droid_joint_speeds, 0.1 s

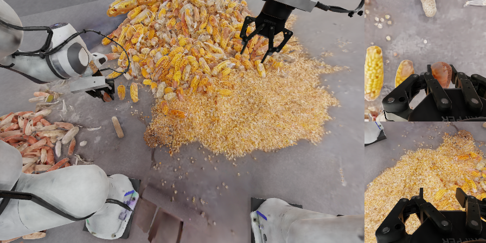R joints 2 17 8 -99 16 89 31, 490 -140 269, -49 23 -84, 42 91 0, 66. L joints 22 19 -1 -137 1 143 -2, 406 465 23, -22 -8 -97, -36 93 0, 37. Camera 74 3 703, 35 11 -93, 14 -99 -7

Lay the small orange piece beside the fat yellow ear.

[0.00, 0.00, 0.00, 0.00, 0.00, 0.00, 0.00, 0.25, 0.00, 0.00, 0.00, 0.00, 0.00, 0.00, 0.00, 1.00]
